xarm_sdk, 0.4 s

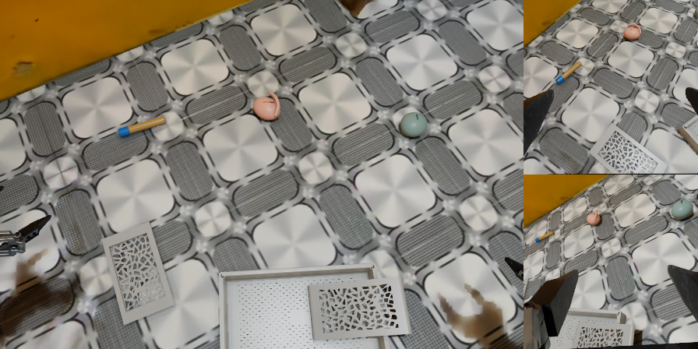R 323 -415 406, 69 51 -51, 35 -85 -39, 77. L 297 445 517, 74 -32 -59, -39 -92 1, 101. Camera 109 38 1167, 39 4 -92, 11 -99 0
right.set_servo_cartesian([322.6, -414.6, 406.3, -142.7, -50.4, -8.1])
right.set_gripper_position(647)
left.set_servo_cartesian([297.0, 445.2, 516.6, 179.2, -54.0, -22.4])
left.set_gripper_position(850)

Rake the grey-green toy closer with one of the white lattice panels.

right.set_servo_cartesian([330.0, -389.3, 300.8, -125.0, -38.6, -21.4])
right.set_gripper_position(463)
